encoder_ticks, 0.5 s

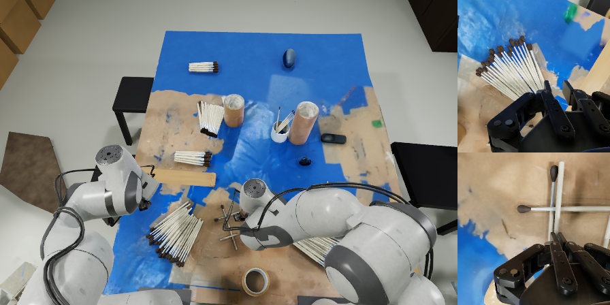R joints 23 15 14 -145 -12 159 26, 354 -10 25, 0 0 -100, -36 93 0, 6. L joints 9 -28 2 -158 0 129 79, 353 368 208, 0 -1 -100, 93 36 0, 25. Camera 43 51 1140, 49 3 -87, 5 -100 0
2311,2222,2205,397,1907,3862,2345,6,2152,1726,2070,252,2051,3513,2943,25

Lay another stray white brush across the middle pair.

2296,2177,2222,387,1938,3830,2324,24,2152,1726,2070,252,2051,3513,2943,24
